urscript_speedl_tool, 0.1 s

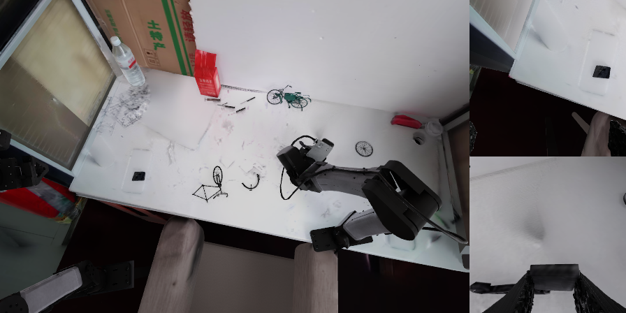R 300 796 358, 53 45 72, 80 3 -60, 31. L -513 550 191, -5 89 45, 99 -2 14, 94. Camera 854, 0 92 39, 100 0 0

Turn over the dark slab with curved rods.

speedl(in_tool([-0.009, 0.000, 0.002, 0.11, 0.32, -0.11]), a=5) # right
rq_move(188) # right
speedl(in_tool([0.000, 0.000, 0.000, 0.00, 0.00, 0.00]), a=5) # left
rq_move(0) # left
